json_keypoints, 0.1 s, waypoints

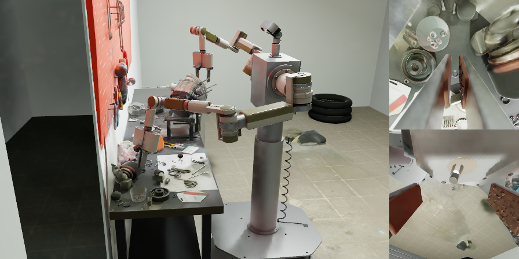R 308 -480 360, -2 -2 -100, 66 -75 0, 84. L 690 284 130, 21 17 -96, 61 -79 -1, 8. Camera 609 1837 867, -10 -93 -34, -99 11 0
{"right": {"points": [310.6, -477.8, 479.7, 274.1, -440.7, 359.7, 342.8, -518.7, 359.7]}, "left": {"points": [664.4, 262.9, 245.7, 698.5, 272.5, 130.2, 681.2, 294.9, 130.4]}}

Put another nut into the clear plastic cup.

{"right": {"points": [310.6, -477.4, 479.8, 274.0, -440.2, 359.8, 342.7, -518.3, 359.7]}, "left": {"points": [664.9, 317.4, 262.4, 690.8, 329.8, 145.4, 676.1, 344.3, 145.5]}}
